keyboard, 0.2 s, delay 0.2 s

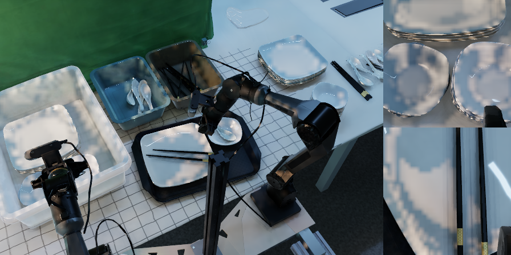R 34 968 744, -40 91 5, 14 1 99, 18. L -357 887 537, -32 70 64, 89 -1 45, 29. Camera 1142, 0 79 61, 100 0 0

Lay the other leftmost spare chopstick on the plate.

R> x1
